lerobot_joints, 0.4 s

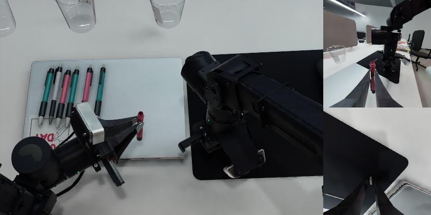R joints 32 117 89 -59 1 -175, 331 -89 14, -1 0 -100, -47 88 0, 17. L joints -21 107 23 86 40 -3, 324 63 118, 50 -87 2, -87 -49 7, 9. Camera -3 4 849, 44 1 -90, -1 -100 -2
{"right_j1.pos": 32.5, "right_j2.pos": 117.3, "right_j3.pos": 88.6, "right_j4.pos": -59.3, "right_j5.pos": 1.1, "right_j6.pos": -175.2, "right_grip.pos": 20, "left_j1.pos": -21.2, "left_j2.pos": 107.1, "left_j3.pos": 23.3, "left_j4.pos": 86.4, "left_j5.pos": 39.6, "left_j6.pos": -3.2, "left_grip.pos": 11}

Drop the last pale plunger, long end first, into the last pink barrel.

{"right_j1.pos": 32.4, "right_j2.pos": 117.5, "right_j3.pos": 88.4, "right_j4.pos": -58.9, "right_j5.pos": 1.1, "right_j6.pos": -175.2, "right_grip.pos": 0, "left_j1.pos": -21.2, "left_j2.pos": 107.1, "left_j3.pos": 23.3, "left_j4.pos": 86.4, "left_j5.pos": 39.6, "left_j6.pos": -3.2, "left_grip.pos": 0}
